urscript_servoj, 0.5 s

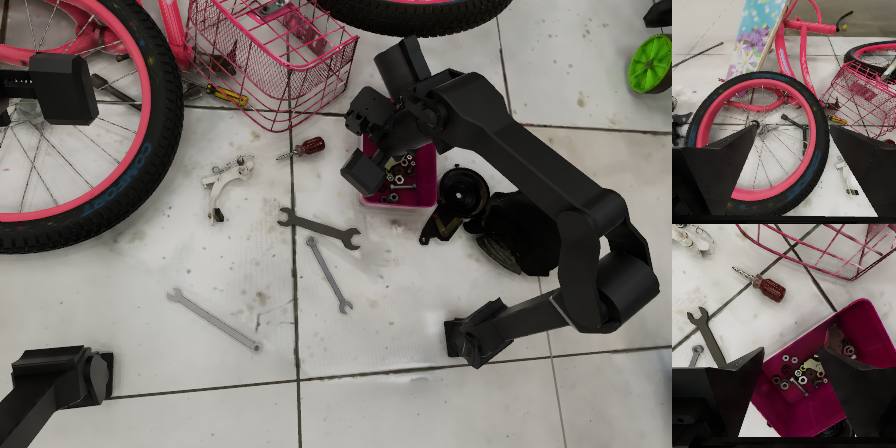R joints 26 102 78 -54 -3 -24, 333 -139 91, 17 14 -98, 76 -64 4, 63. L joints 0 69 73 -45 1 0, 346 307 272, 75 -1 -67, -1 -100 1, 86. Camera 74 75 702, 20 -22 -95, -8 -97 21
servoj([0.4604, 1.7804, 1.3677, -0.9411, -0.0438, -0.4136]) # right
rq_move(69) # right
servoj([0.0008, 1.2064, 1.2699, -0.7914, 0.0146, 0.0022]) # left
rq_move(0) # left

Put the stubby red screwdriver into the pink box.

servoj([0.5021, 1.7769, 1.1511, -0.4452, -0.1959, -0.7851]) # right
rq_move(68) # right
